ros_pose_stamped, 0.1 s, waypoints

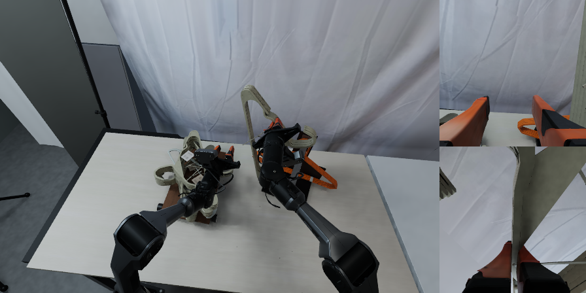R 483 -106 424, 99 -17 -1, 11 70 -70, 4. L 482 61 269, 96 -28 -2, -26 -91 32, 50. Camera -95 46 946, 66 4 -75, 9 -100 2
right_pose: {position: {x: 0.4833, y: -0.1065, z: 0.4239}, orientation: {x: -0.213, y: 0.678, z: -0.321, w: 0.626}}
right_gripper: {position: 0.0038}
left_pose: {position: {x: 0.4819, y: 0.0609, z: 0.2692}, orientation: {x: 0.713, y: 0.016, z: 0.669, w: 0.211}}
left_gripper: {position: 0.0502}

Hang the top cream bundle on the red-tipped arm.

right_pose: {position: {x: 0.4349, y: -0.0780, z: 0.4051}, orientation: {x: -0.266, y: 0.681, z: -0.317, w: 0.604}}
right_gripper: {position: 0.0000}
left_pose: {position: {x: 0.4881, y: 0.0959, z: 0.2652}, orientation: {x: 0.750, y: 0.013, z: 0.627, w: 0.211}}
left_gripper: {position: 0.0498}
